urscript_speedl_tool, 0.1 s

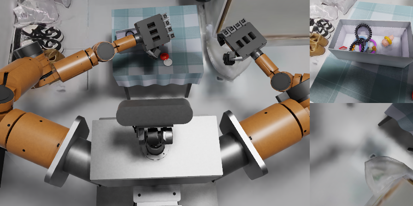R 323 1156 681, -8 99 8, -5 7 -100, 52, tips -94 -74 149, -106 -127 153, -80 -144 151, -37 -90 43, -19 -109 35. L 12 1165 726, -15 96 25, 48 -15 87, 30, tips -94 77 146, -97 116 147, -63 120 145, -37 90 43, -19 109 34. Camera 1279, -1 94 34, 100 1 0

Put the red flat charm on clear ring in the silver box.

speedl(in_tool([0.000, 0.000, 0.000, 0.00, 0.00, 0.00]), a=5) # right
rq_move(168) # right
set_thumb([0.000, 0.000, 0.000]) # right
set_index([0.000, 0.000, 0.000]) # right
set_middle([0.000, 0.000, 0.000]) # right
set_ring([0.000, 0.000, 0.000]) # right
set_little([0.000, 0.000, 0.000]) # right
speedl(in_tool([0.108, -0.013, 0.065, 0.16, 0.26, 0.49]), a=5) # left
rq_move(207) # left
set_thumb([0.000, 0.000, 0.000]) # left
set_index([0.000, 0.000, 0.000]) # left
set_middle([0.000, 0.000, 0.000]) # left
set_ring([0.000, 0.000, 0.000]) # left
set_little([0.000, 0.000, 0.000]) # left
